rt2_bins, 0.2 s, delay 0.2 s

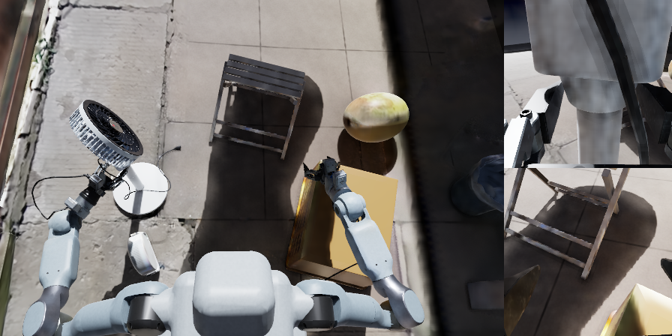R 547 -331 388, 79 22 -57, 27 -96 1, 101. L 515 407 451, 80 -60 3, -60 -80 -6, 58. Camera 11 5 1749, 34 -6 -94, -2 -100 5

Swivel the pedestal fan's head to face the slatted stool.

0 128 128 128 128 128 128 0 128 127 127 128 129 128 127
